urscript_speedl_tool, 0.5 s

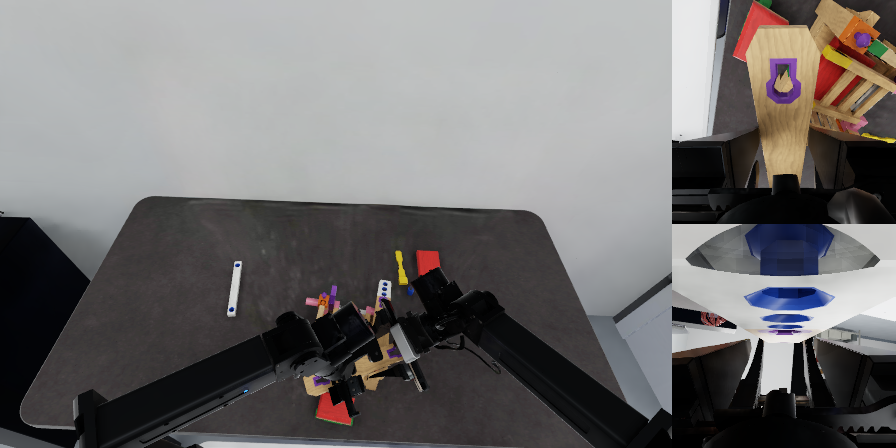R 73 674 244, -79 57 -23, 33 8 -94, 55. L 33 687 231, 32 93 18, -31 -8 95, 41. Camera 886, 1 75 66, 100 -2 0

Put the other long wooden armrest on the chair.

speedl(in_tool([-0.019, -0.001, -0.041, 0.00, 0.00, 0.00]), a=5) # right
rq_move(93) # right
speedl(in_tool([0.002, 0.001, 0.003, 0.00, 0.00, 0.00]), a=5) # left
rq_move(255) # left
